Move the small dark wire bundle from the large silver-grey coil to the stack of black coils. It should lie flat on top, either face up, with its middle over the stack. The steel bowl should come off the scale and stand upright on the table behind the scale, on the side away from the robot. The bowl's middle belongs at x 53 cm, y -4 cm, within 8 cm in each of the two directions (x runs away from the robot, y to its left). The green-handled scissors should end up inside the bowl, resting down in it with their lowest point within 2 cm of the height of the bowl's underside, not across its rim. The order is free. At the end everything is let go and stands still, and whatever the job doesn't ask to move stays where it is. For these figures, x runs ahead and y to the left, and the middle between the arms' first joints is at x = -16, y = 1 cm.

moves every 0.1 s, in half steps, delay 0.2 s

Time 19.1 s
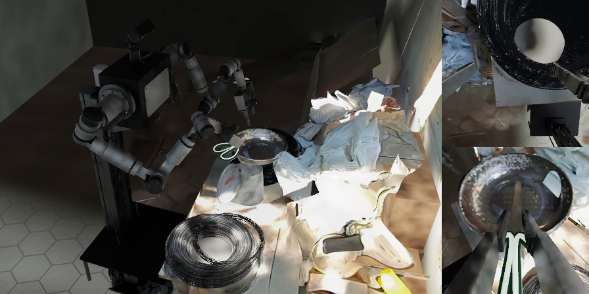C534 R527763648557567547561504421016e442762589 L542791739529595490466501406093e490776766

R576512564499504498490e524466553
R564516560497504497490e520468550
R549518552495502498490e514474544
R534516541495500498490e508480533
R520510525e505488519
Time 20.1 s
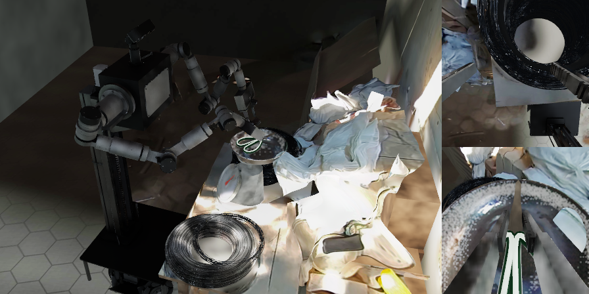C534 R550769668561566543558501418016e449752606 L542791739529595490466501406093e490776766

R503510501
R505522502501500497490
R506528504
R506530504501502497490e483520517
R506528504e482520519
R504528505503500497490
R506524504
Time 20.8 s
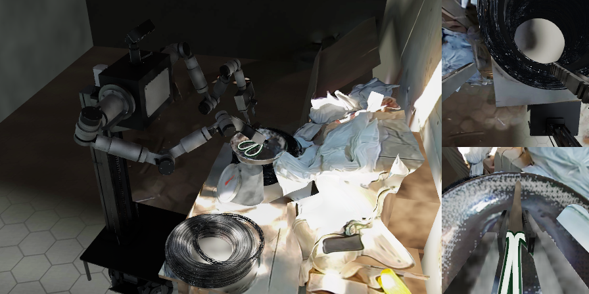C534 R552775668563565543557500418016e446755607 L542791739529595490466501406093e490776766

R501524504
R500522500
R499512498500500500535
R500504500500500500535e495502510
R500502500500500500528e497500510
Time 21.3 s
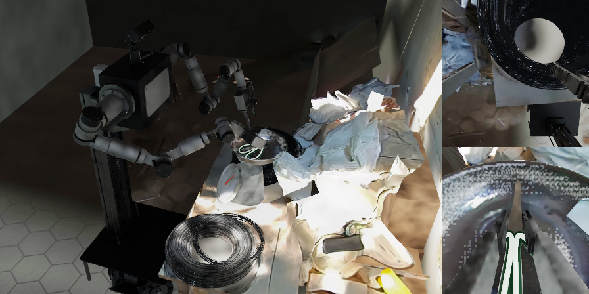C534 R552780669564563544557500418019e444758609 L542791739529595490466501406093e490776766

R500500500500500500515
hold
hold
hold
hold
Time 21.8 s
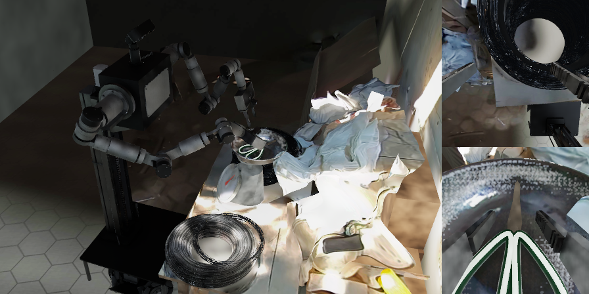C534 R552780669564563544557499418050e443758609 L542791739529595490466501406093e490776766

R497488499
R495478498499500503500
R494472496
R494470496
R497482497
R499482496499500503500e504490516
R497476497e504486518
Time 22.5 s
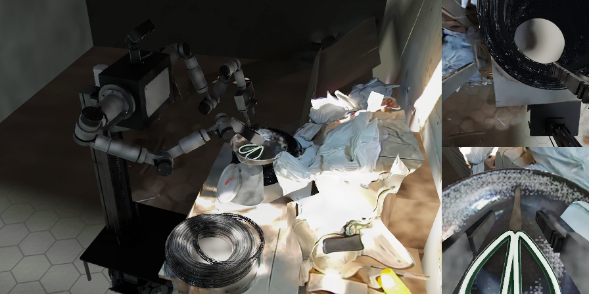C534 R551775668563564544557500418050e445756609 L542791739529595490466501406093e490776766

R494472500
R495472498498500501500
R497482497
R499494498
hold
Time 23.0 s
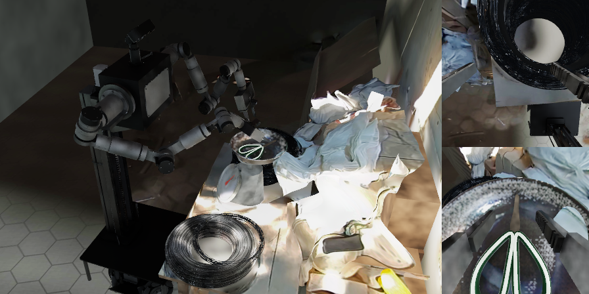C534 R550769667562566543557500418050e446753611 L542791739529595490466501406093e490776766

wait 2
R497498499501502502500e502498499
R494500496505506507500e502498499
R490500489509510512500e501498497
R485498482512514515500e502498495
R479498478514518520500e502498495
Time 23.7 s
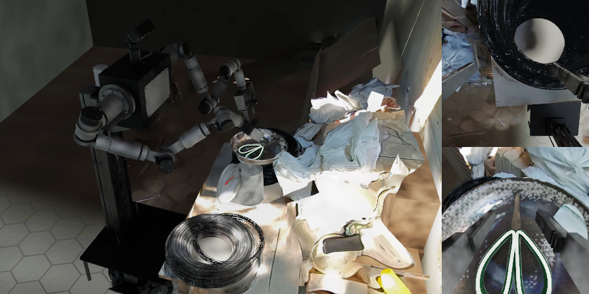C534 R549769667561567543555504416050e446753611 L542791739529595490466501406093e490776766

R475500473517524524500e504496494
R472498470518528527500e503498490
R468498465519530529500e505496490
R463496462520534531500e503498490
R460496461521536533500e503498490
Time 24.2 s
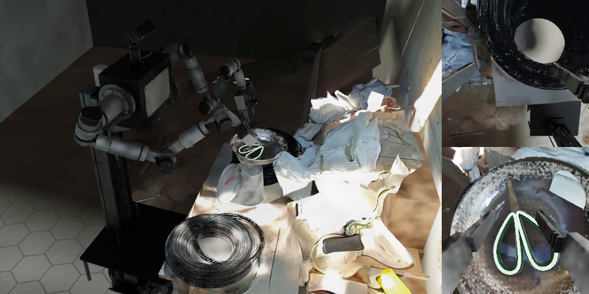C534 R542768660554573541532527409050e447752609 L542791739529595490466501406093e490776766

R460496459520538531500e503498490
R457496458520540531500e502498489
R456496461518538532500e504496488
R456496461517538530500e505496490
R459494464515538529500e503496490
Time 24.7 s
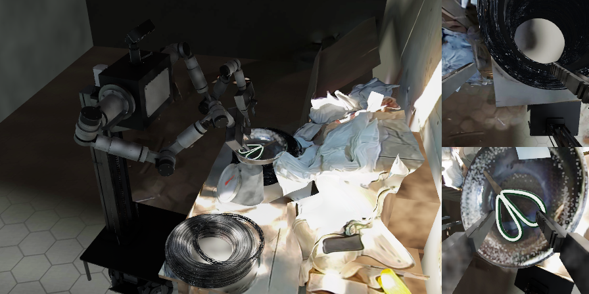C534 R531767650545581538487548413050e448752607 L542791739529595490466501406093e490776766

R460494466514534527500e505496492
R463494469513530523500e504498492
R469496473509528520500e502498493
R473498480505524515500e502498495
R480498486504516511500e501500496
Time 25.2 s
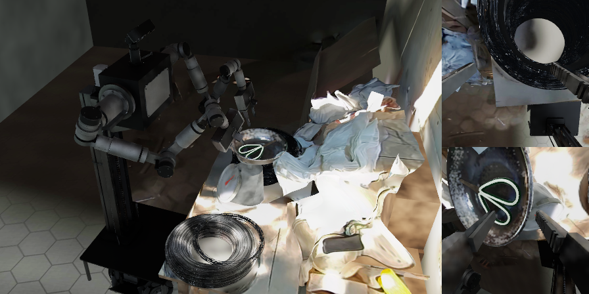C534 R521766641536586535449550430050e449751604 L542791739529595490466501406093e490776766

R488498491503508508500e501500497
R496500495e499500498
hold
hold
hold
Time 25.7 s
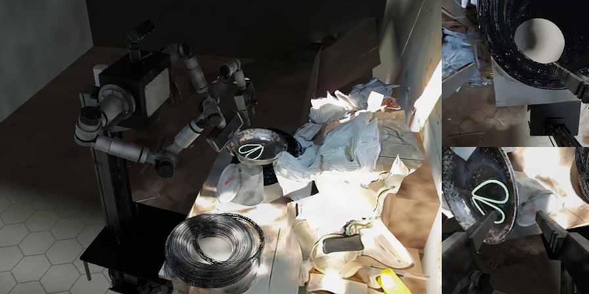C534 R517765638533588534438548438050e449751604 L542791739529595490466501406093e490776766

hold
R506510504500500500484
R509520507500500500484
R511526507500500500492
R511526507
R511526507
R512524509e489512517
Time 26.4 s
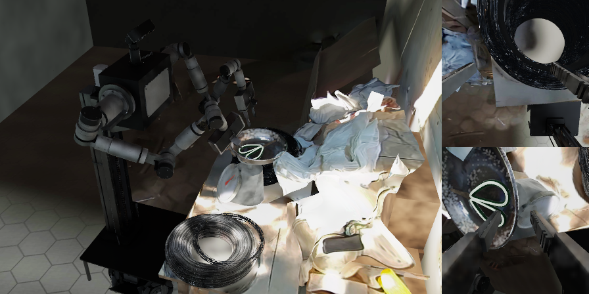C534 R519769639534588534438548438037e448752604 L542791739529595490466501406093e490776766

R506514506e492508518
R505514507
R507522508
R510526509
R510524509
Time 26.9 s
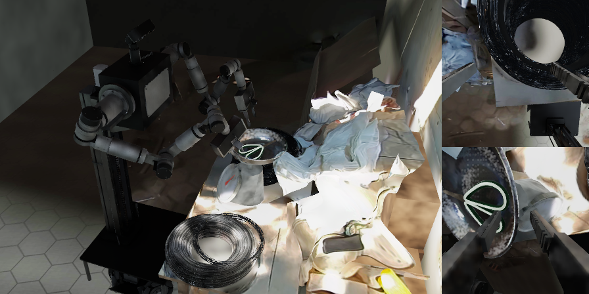C534 R522774641534588534438548438036e447754606 L542791739529595490466501406093e490776766

R507518508
R505514507
R504514505e492508514
R503508503501500497464e491506512
R501502502501502497464
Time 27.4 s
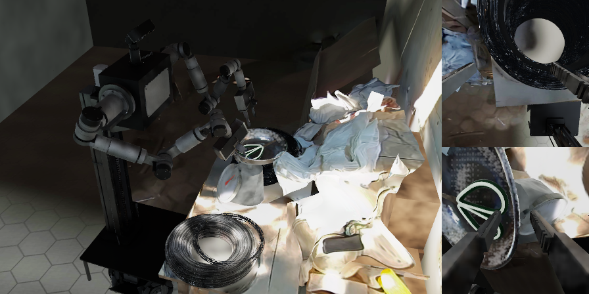C534 R524779643534588534438548438036e445755607 L542791739529595490466501406093e490776766

R500500500500500500474
R500500500500500500487
R500500500500500500495
R501500502500500500495
R500500500500500500495
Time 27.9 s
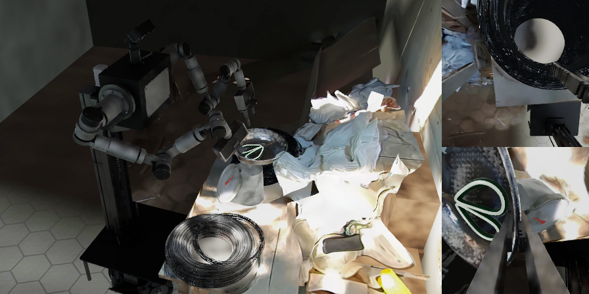C534 R524780643534587534438549438005e444756609 L542791739529595490466501406093e490776766

R497488499
R497476497
R497472497
R497470497
R497470497
R497470497
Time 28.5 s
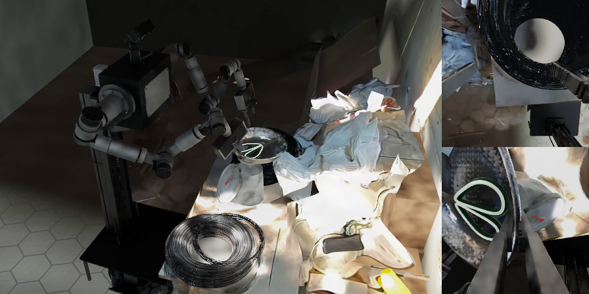C534 R523776642534588533438547438005e446754609 L542791739529595490466501406093e490776766

R497482499
R500492500
Re500496511
Re500498511
hold
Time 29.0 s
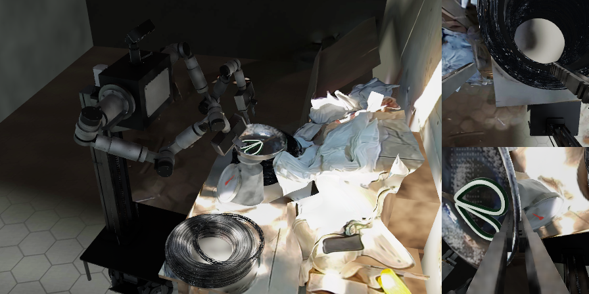C534 R522772641534588533438547438005e447752608 L542791739529595490466501406093e490776766

hold
hold
hold
hold
hold
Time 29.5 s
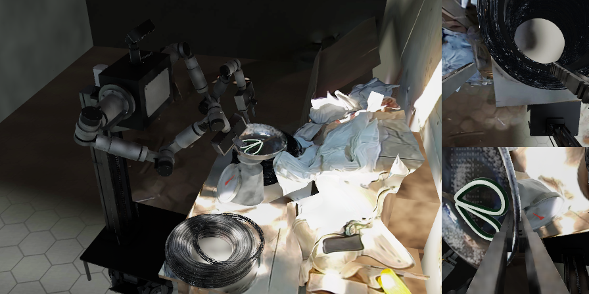C534 R522772641534588534438548438005e447752609 L542791739529595490466501406093e490776766

hold
R494500489500502500495 L499500503
R490502478
R487502475500504500495 L499500503
R487500475500506500495 L499500504
R487502475 L498500505
R489502474500504500495 L498498505
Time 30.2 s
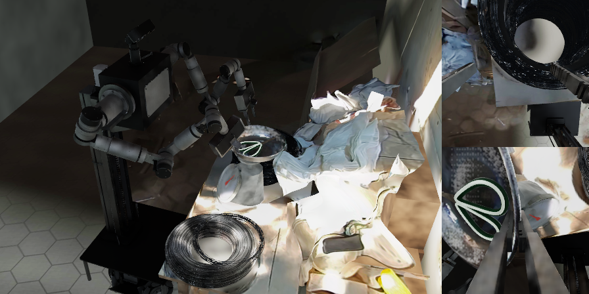C534 R520772637535588533437548439005e446754608 L542791740529595490466501406093e490776766

R488502473 L498498505
R487500477500504500495 L498500505
R487500477500506500495e492508503 L499500504
R487502475e492508503 L499500504
R487502477500504500495 L498500505
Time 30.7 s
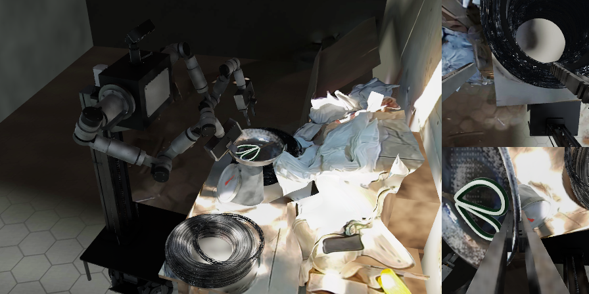C534 R517772631536588531434548442005e445757605 L541790741529595490466501406093e490776766

R489500474 L498500505
R488500473500504500495 L498500505
R487502475500506500495 L498500505
R487502475 L498500505e503498514
R487500477500504500495 L499500504e503498514
